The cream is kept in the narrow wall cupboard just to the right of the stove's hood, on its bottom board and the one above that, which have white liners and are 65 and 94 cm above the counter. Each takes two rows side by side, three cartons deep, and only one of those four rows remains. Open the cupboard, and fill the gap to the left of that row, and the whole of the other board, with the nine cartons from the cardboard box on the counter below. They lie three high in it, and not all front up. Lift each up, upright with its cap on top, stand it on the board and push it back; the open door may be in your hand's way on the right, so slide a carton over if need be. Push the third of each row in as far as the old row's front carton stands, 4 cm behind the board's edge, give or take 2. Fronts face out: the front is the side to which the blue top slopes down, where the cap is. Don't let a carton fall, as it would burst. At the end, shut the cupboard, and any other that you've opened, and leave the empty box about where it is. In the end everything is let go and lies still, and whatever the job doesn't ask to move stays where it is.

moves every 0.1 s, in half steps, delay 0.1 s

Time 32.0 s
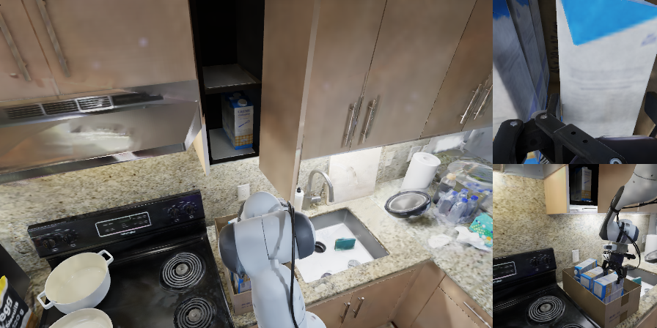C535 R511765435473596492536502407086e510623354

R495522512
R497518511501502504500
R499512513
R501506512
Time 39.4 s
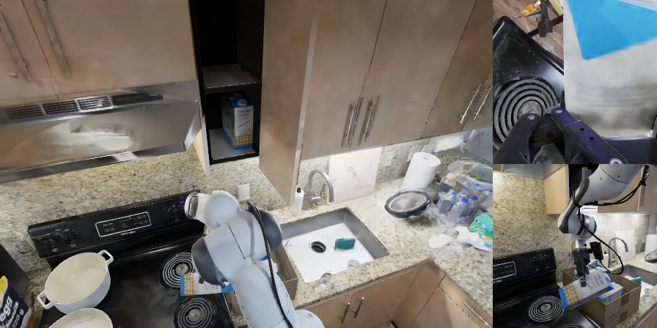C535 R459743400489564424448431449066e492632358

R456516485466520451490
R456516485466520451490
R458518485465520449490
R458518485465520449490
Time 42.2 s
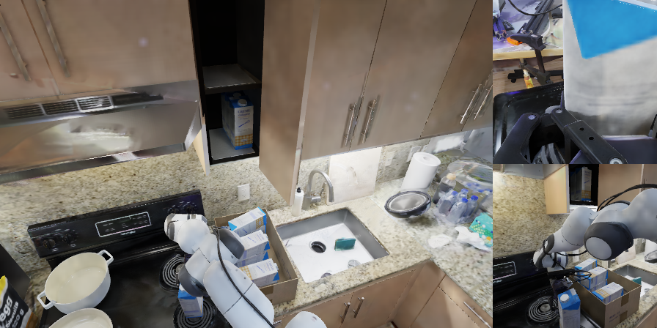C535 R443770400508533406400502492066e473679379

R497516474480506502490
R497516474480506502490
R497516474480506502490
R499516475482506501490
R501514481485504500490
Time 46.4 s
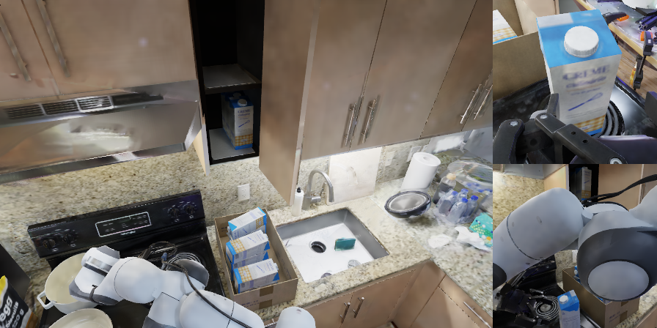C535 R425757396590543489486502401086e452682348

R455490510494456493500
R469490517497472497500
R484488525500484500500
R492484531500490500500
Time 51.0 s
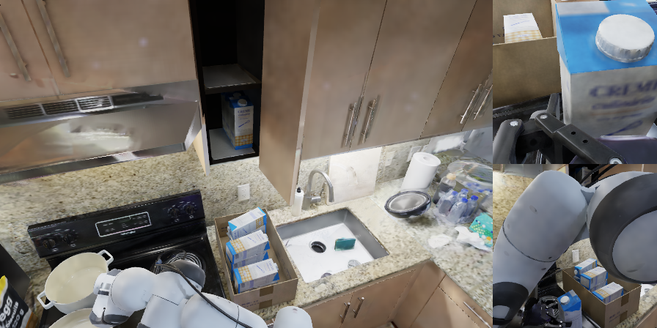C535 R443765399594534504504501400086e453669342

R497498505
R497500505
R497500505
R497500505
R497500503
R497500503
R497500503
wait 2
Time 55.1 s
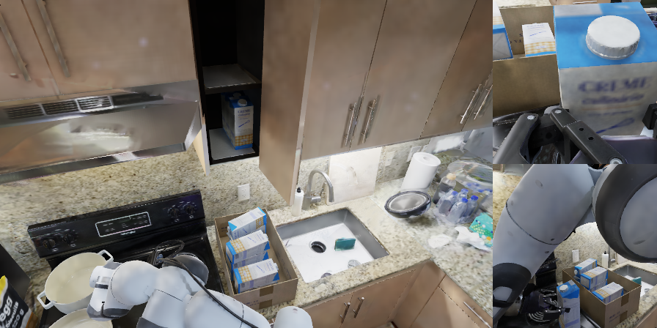C535 R442752404593536510511500401067e457660341

R542356495497474497490
R545350496498468499490
R549344503496462499490
R553328512496454499490
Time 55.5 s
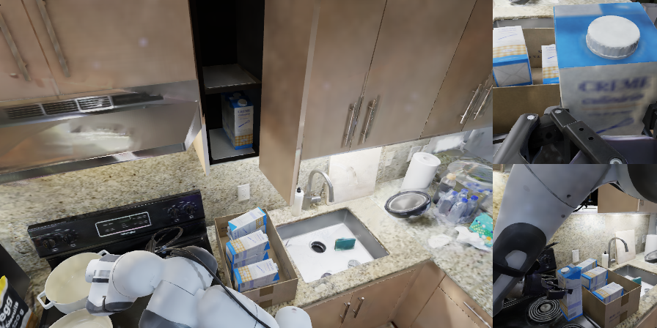C535 R446735408591534523525498403067e464647338

R546360502496464501490
R549356503494462502490
R552352506494458502490
R554336516494450502490
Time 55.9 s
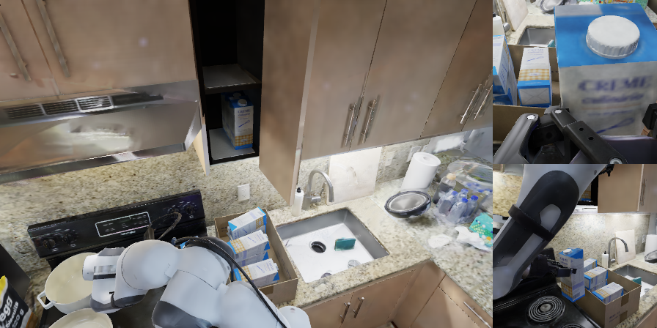C535 R450717412586534538541496409067e477633334

R557326517495446504490
R549366505495458504490
R551368504493456506490
R550366509493452504490
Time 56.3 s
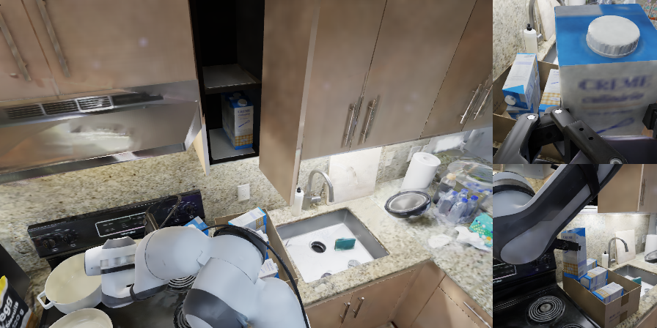C535 R455698417578535553558494419067e496622331

R551350519495444504490
R554338522495440505490
R558334523496438507490
R562334522496436507490
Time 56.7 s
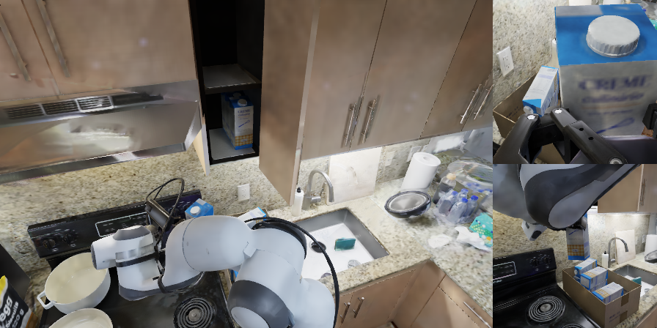C535 R460678423563536569575492435067e518616329

R563340524498434509490
R561344526498434509490
R560348529500434508490
R557352532502434508490
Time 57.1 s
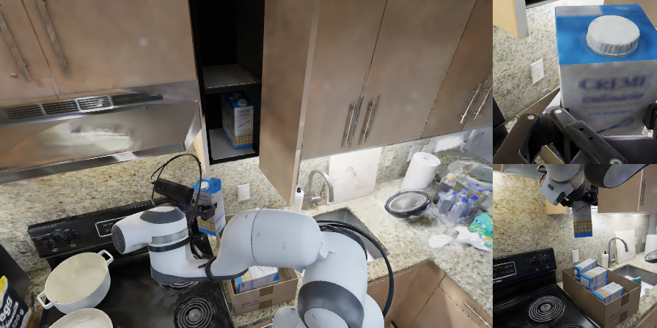C535 R468656429541540582590493458067e547617325

R553354541504432507490
R549356551506432507490
R544360560508434506490
R539362566508434508490
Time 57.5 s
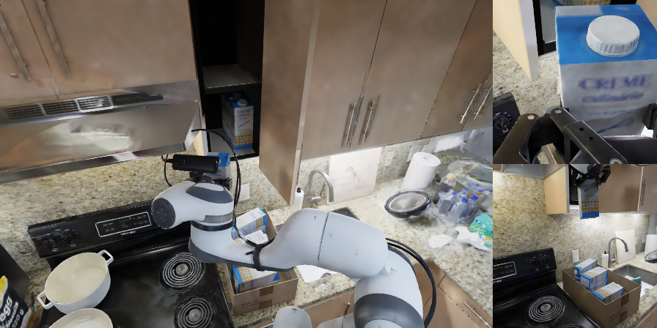C535 R478637438516541590599495484067e569626323

R531362574510436507490
R525356582513436509490
R518354588515436510490
R511354592518436512490
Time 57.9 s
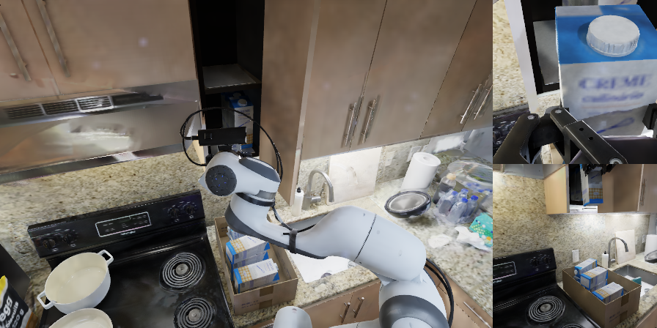C535 R487622452492539592599497510067e582635325

R492388562515450510490
R474422532511464509490
R457448504507474509490
R447458488507478509490
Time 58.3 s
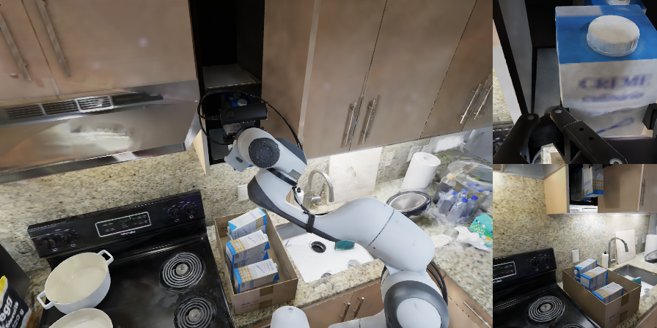C535 R493613461479536591597497523067e586640332

R448458485507480509490
R453458486507482510490
R466464489505486509490
R479476493504492505490
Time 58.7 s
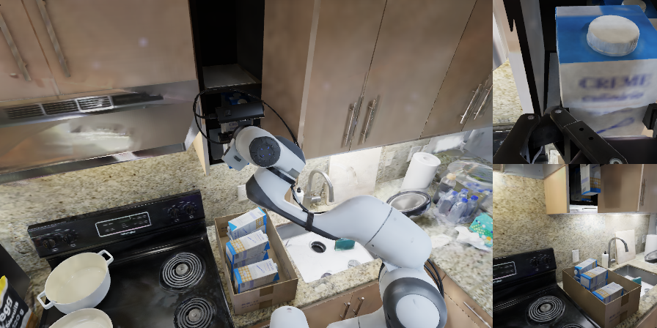C535 R487609460473534590596499529067e586641334

R493488498
hold
hold
hold
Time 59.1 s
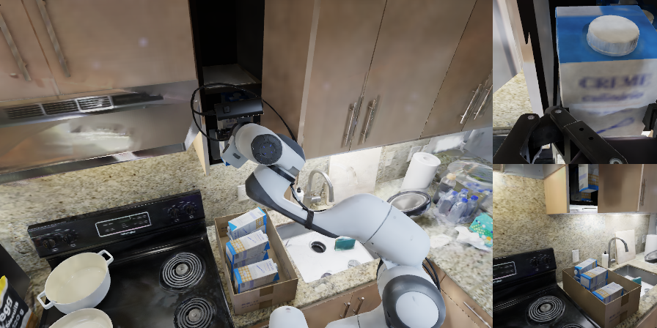C535 R486607459470532590595500531067e586641335

hold
R500504500
R500504500
R491502527502500501490
R481500557505500503490
R474496580507500502490
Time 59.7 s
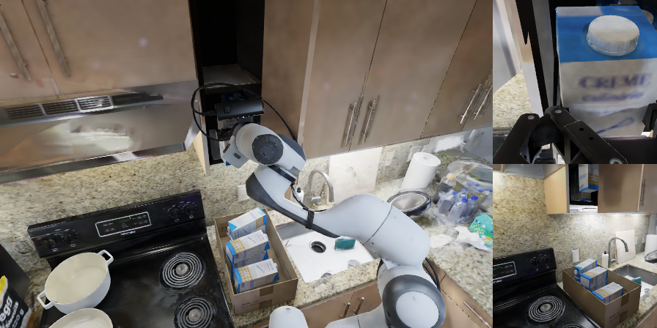C535 R486608461469532590595501532067e585641337

R469490598508502500490
R464484603506504500490
R464478601506506500490
R468476592506506500490
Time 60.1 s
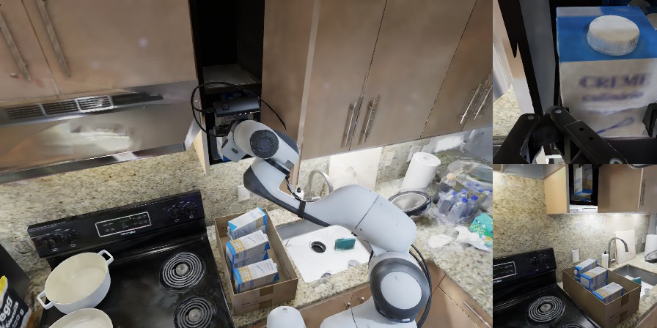C535 R482610474468531589594502534067e580638344

R472474585506506498490
R484480561506506498490
R493488541506506498490
R500502523506504498490
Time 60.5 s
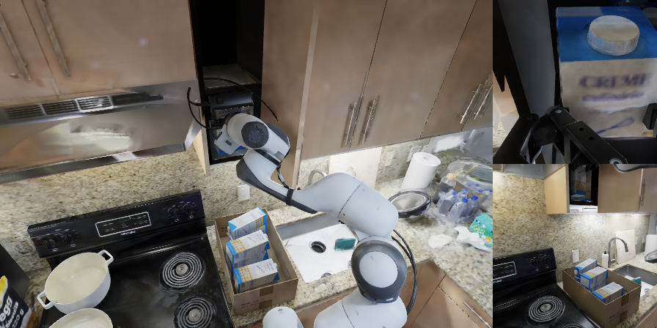C535 R478610484468531589594501533067e575636350

R504514513506504500490
R505512509506504500490
R503518503504504501490
R504522499503506503490
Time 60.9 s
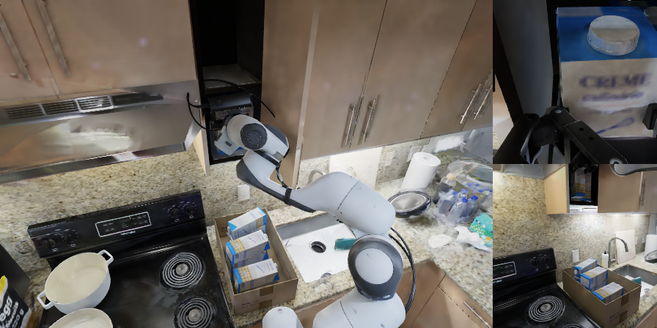C535 R478613485468531590594499534067e574635350

R505520496503506503490
R507520496503506503490
R510518497503506503490
R510516499503506503490
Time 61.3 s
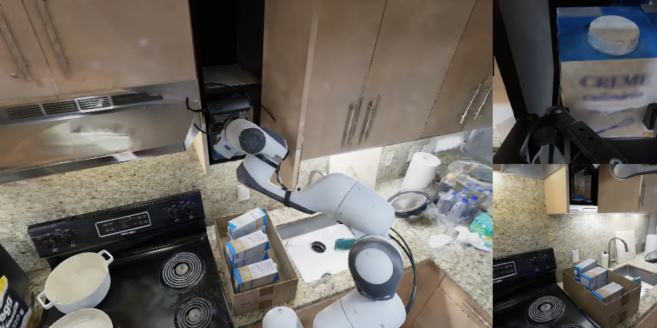C535 R477616485468531590594499533067e574636350

R510516499504506505490
R510520499501506504490
R510518499501506504490
R510518499501506502490
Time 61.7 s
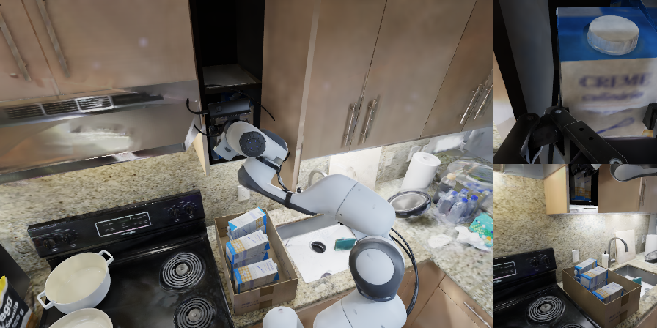C535 R477616485468529590594499533067e575636349

R508518500
R508518500
R509518502499506502490
R509518502499506502490
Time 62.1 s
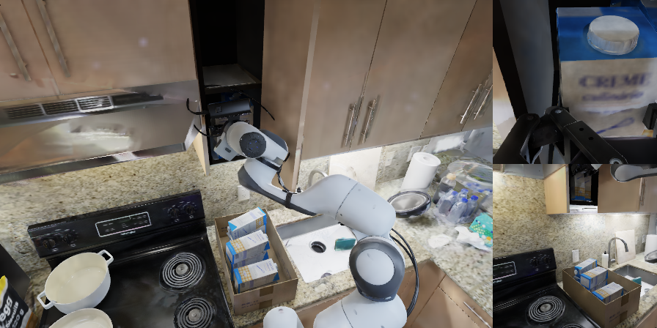C535 R477616485468529590594499533067e575636349

R508518500
R506518500
R504516501
R504516501
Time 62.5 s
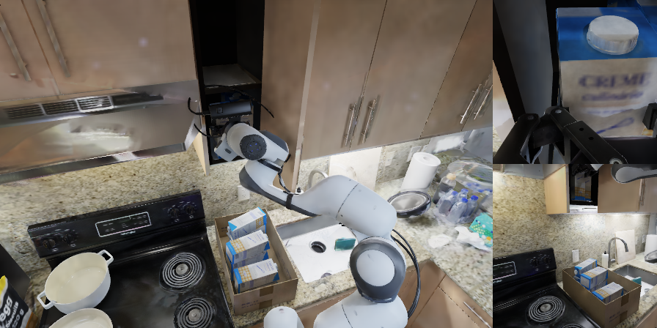C535 R478617485469528591595501532067e575635348

R504516501
R504516501
R505516503
R505516503
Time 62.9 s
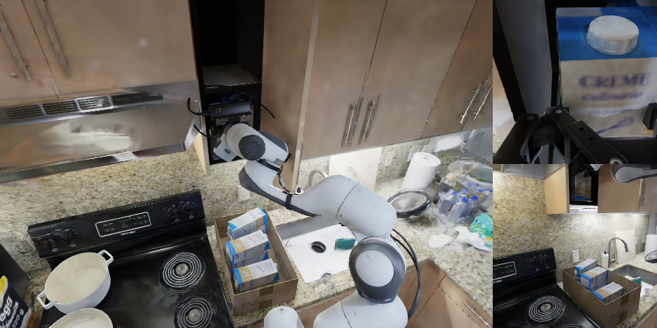C535 R478617485469528591595501532067e574635348

R505516503
R504516501498500499514
R504516501498500499512
R510522476497500497512
R516524452498500499506
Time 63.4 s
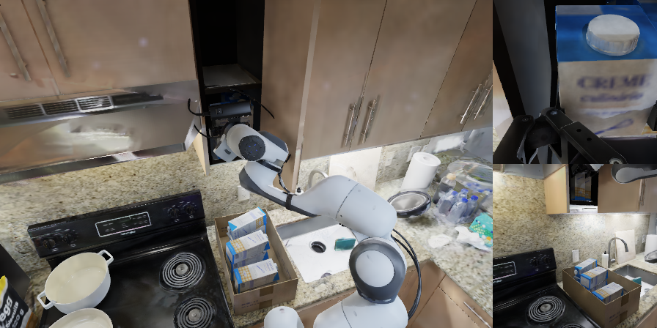C535 R478619484470529591595500531079e575635346

R520518430496500499500
R524512414
R517534429492498502500
R512560447493498504500
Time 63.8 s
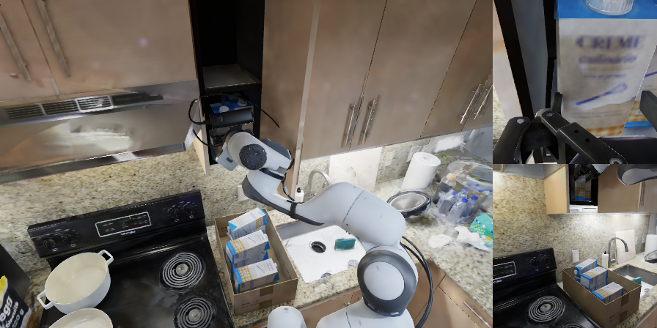C535 R482623476473530591595497530079e578635340

R504574463491496505500
R499566475493496506460
R496548485495494505460
R493522496498494507460
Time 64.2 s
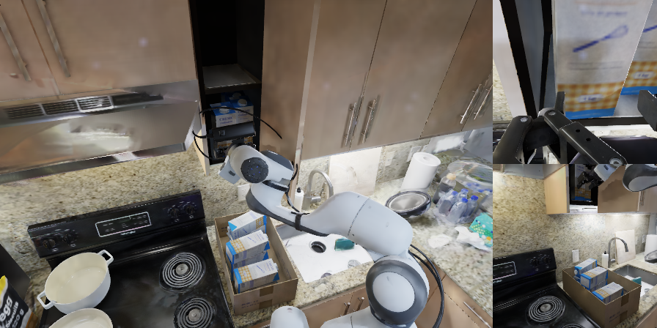C535 R483636473474535590596497529065e581636336

R488502503500494508461
R485488513500494508471
R479484520502494508481
R470480535503492510491
